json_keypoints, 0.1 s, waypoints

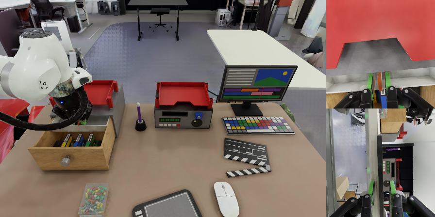R 164 -24 6, 94 33 1, -1 0 100, 32. L 521 318 110, 14 1 -99, 0 -100 -1, 23. Camera -9 15 598, 78 -1 -62, -1 -100 0
{"right": {"points": [50.6, -63.8, 4.9, 163.8, -23.7, -20.2, 163.5, -23.8, 31.3]}, "left": {"points": [504.4, 316.4, 229.0, 520.8, 296.3, 109.9, 520.8, 339.5, 110.4]}}

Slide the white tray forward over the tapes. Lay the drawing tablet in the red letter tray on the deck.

{"right": {"points": [55.2, -62.4, 4.3, 168.1, -21.6, -5.6, 168.0, -21.5, 14.4]}, "left": {"points": [504.9, 317.0, 223.1, 521.6, 307.6, 104.3, 521.7, 327.7, 104.4]}}
